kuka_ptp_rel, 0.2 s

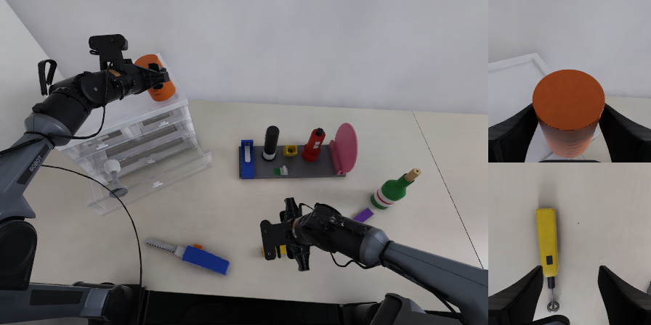R joints 43 82 -40 -7 40 -47, 178 -109 83, 19 10 -98, 96 20 20, 59. L joints -4 91 -78 -20 22 12, 488 262 324, 87 -14 -48, -6 -98 17, 64. Camera 3 -2 709, 53 3 -85, 7 -100 1

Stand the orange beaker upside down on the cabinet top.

R: PTP_REL {A1 -0.89, A2 2.88, A3 -1.44, A4 2.18, A5 3.57, A6 -2.72}
R: GRIP(58.3)
L: PTP_REL {A1 2.25, A2 2.20, A3 -2.74, A4 -0.12, A5 0.65, A6 5.37}
L: GRIP(22.8)
